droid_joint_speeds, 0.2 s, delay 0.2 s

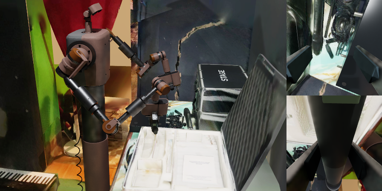R joints 137 -72 -114 -90 59 118 121, 409 -214 127, -6 33 -94, -99 -16 1, 39. L joints -135 -90 152 -96 -28 110 10, 515 137 162, 24 2 -97, -95 -21 -24, 68. Camera 511 -1839 883, -9 93 -34, 100 10 0

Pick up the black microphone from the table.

[-0.36, 0.41, 0.46, -0.11, 0.08, -0.01, -0.18, 0.76, 0.18, -0.01, 0.05, 0.32, 0.50, -0.55, 0.46, 0.16]
